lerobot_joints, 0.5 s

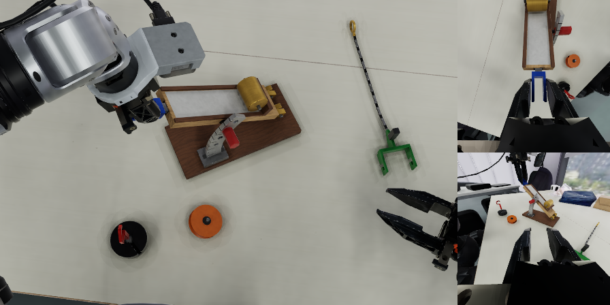R joints -22 -87 64 14 87 -48 66, 229 -194 112, 39 91 -17, 92 -39 0, 25. L joints -116 56 -92 5 -75 73 -38, 301 103 152, 11 -15 -98, -86 -50 -2, 21. Camera 59 -22 681, 35 4 -94, 12 -99 0
{"right_j1.pos": -22.1, "right_j2.pos": -86.8, "right_j3.pos": 64.0, "right_j4.pos": 13.8, "right_j5.pos": 86.9, "right_j6.pos": -47.9, "right_j7.pos": 66.3, "right_grip.pos": 31, "left_j1.pos": -116.1, "left_j2.pos": 55.6, "left_j3.pos": -91.6, "left_j4.pos": 4.7, "left_j5.pos": -74.9, "left_j6.pos": 73.4, "left_j7.pos": -37.7, "left_grip.pos": 27}

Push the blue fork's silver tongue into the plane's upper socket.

{"right_j1.pos": -22.1, "right_j2.pos": -86.8, "right_j3.pos": 64.0, "right_j4.pos": 13.8, "right_j5.pos": 86.9, "right_j6.pos": -47.9, "right_j7.pos": 66.3, "right_grip.pos": 32, "left_j1.pos": -114.9, "left_j2.pos": 53.4, "left_j3.pos": -91.5, "left_j4.pos": 7.7, "left_j5.pos": -75.8, "left_j6.pos": 73.0, "left_j7.pos": -37.3, "left_grip.pos": 23}
